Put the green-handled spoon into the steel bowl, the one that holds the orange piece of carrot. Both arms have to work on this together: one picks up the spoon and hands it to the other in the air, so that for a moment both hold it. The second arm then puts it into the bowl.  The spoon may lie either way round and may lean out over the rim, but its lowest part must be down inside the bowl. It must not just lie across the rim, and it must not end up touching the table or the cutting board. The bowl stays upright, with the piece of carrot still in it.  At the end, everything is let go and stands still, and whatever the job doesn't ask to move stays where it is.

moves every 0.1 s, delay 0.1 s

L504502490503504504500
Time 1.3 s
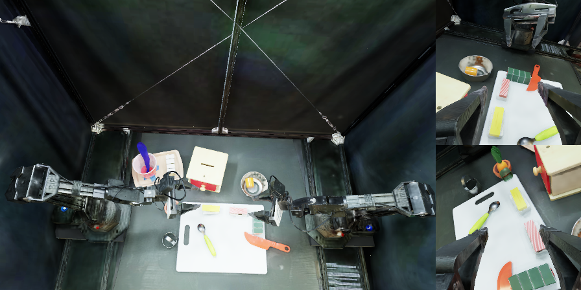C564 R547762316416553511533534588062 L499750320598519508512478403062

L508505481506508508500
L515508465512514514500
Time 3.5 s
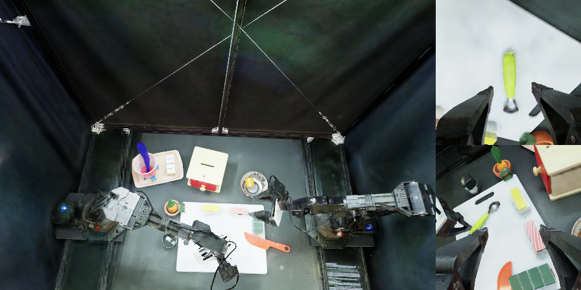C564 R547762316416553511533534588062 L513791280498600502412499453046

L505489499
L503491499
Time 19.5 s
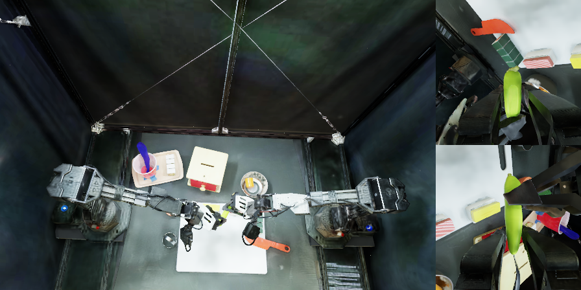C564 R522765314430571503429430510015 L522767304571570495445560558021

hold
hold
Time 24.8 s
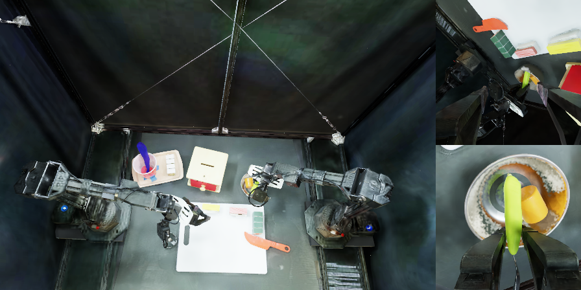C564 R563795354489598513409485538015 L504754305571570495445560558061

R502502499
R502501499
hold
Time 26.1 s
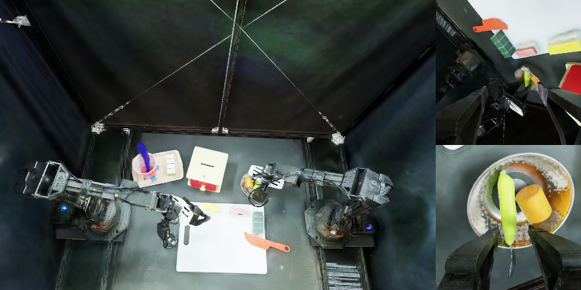C564 R563795354490599514409485539034 L504754305571570495445560558061

hold
R500491499
R501483498
R501465497501500501507
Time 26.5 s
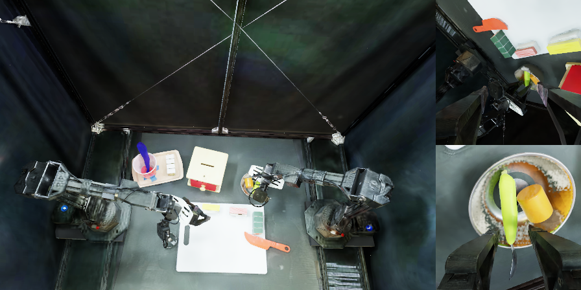C564 R564795354490599513409486539034 L504754305571570495445560558061

R500452496501500501507
R499445496501499502523
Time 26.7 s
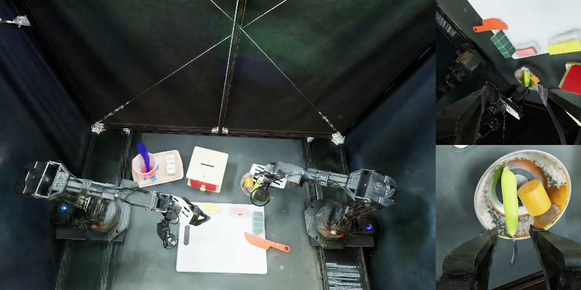C564 R565791353491599513409486540037 L504754305571570495445560558061

R498444496500499501520
R498455498500499501513
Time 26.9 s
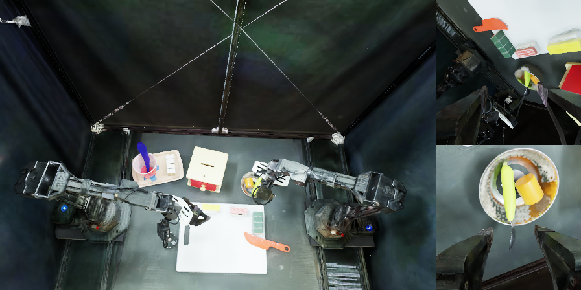C564 R565780353491599514409486540054 L504754305571570495445560558061

R497466498
R497480499
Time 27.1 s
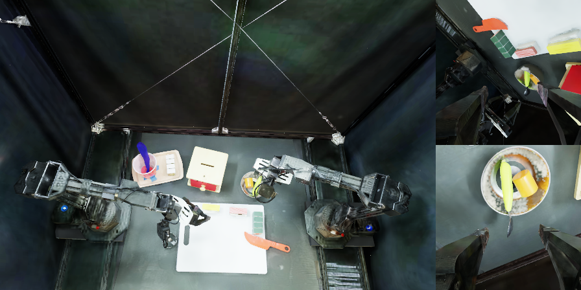C564 R566773352491599513409487540061 L504754305571570495445560558061

R496488499
R496494500
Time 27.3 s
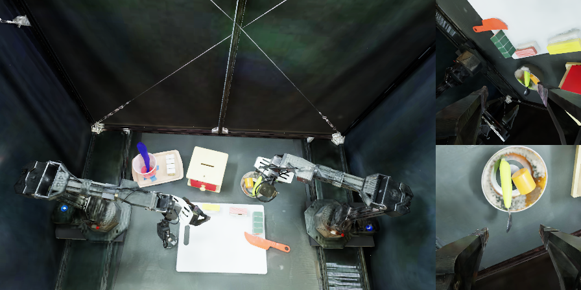C564 R566771352491599513409487540061 L504754305571570495445560558061

R496495500
R496495500
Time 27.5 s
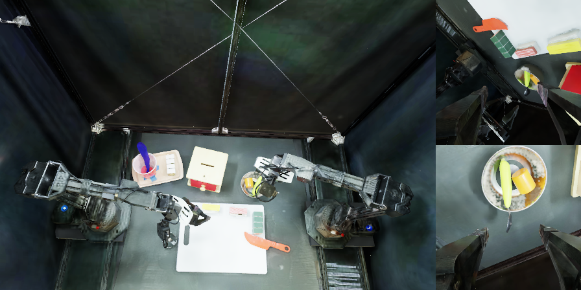C564 R566770352491599513409487540061 L504754305571570495445560558061

R496495500
R497496500
R498498499
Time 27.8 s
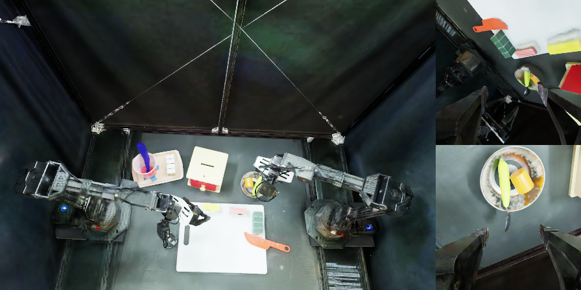C564 R565770352491599513409486540061 L504754305571570495445560558061

hold
hold
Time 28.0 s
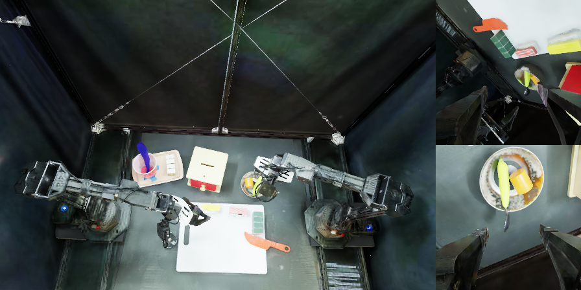C564 R565770352490599513409486539061 L504754305571570495445560558061

hold
hold
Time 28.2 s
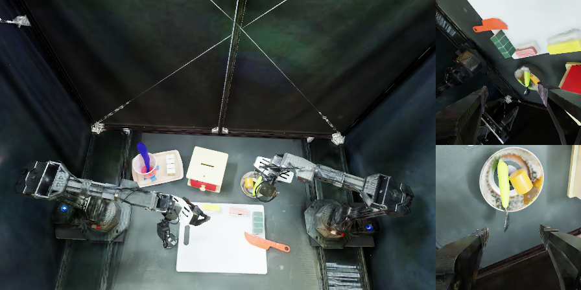C564 R565769352490599514409486539061 L504754305571570495445560558061

hold
hold
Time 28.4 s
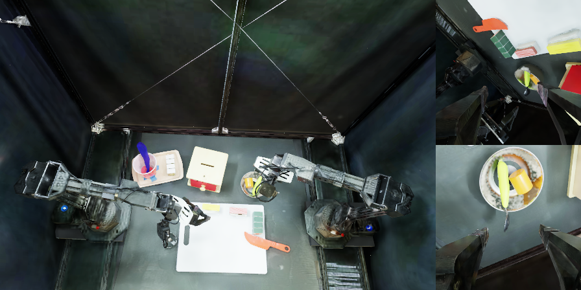C564 R565769352490599514409486539061 L504754305571570495445560558061

hold
hold
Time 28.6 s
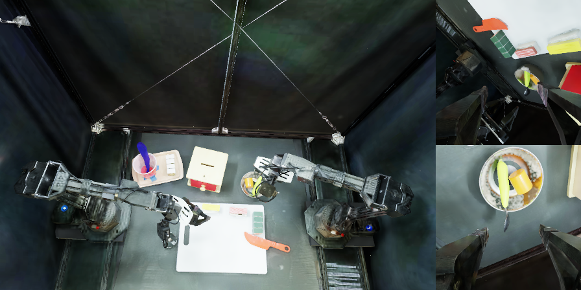C564 R565769352490599514409485539061 L504754305571570495445560558061

hold
hold
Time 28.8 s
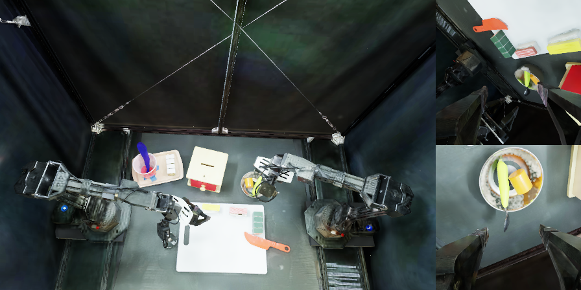C564 R565769352490599514409485539061 L504754305571570495445560558061

hold
hold
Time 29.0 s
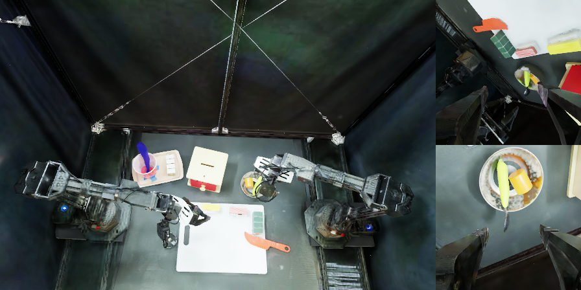C564 R565769352490599514409485539061 L504754305571570495445560558061

done
